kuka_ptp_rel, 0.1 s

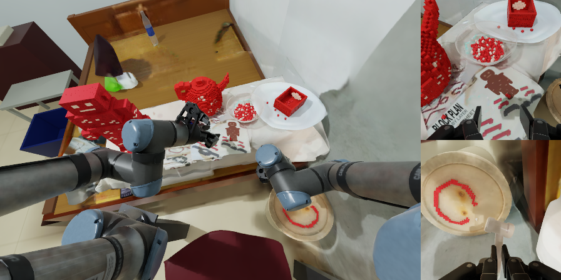R joints 121 -55 125 -151 -118 -71, 376 -170 -104, 13 -48 -87, 97 24 1, 10. L joints -89 -85 -151 2 69 26, 411 180 116, 55 -34 -76, -53 -85 0, 54. Camera 121 27 654, 42 25 -88, 27 -95 -14

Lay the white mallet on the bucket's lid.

R: PTP_REL {A1 -0.19, A2 0.82, A3 0.65, A4 -2.17, A5 -0.15, A6 -1.04}
R: GRIP(0.0)
L: PTP_REL {A1 0.03, A2 0.19, A3 0.03, A4 -0.28, A5 0.06, A6 0.08}
L: GRIP(55.8)
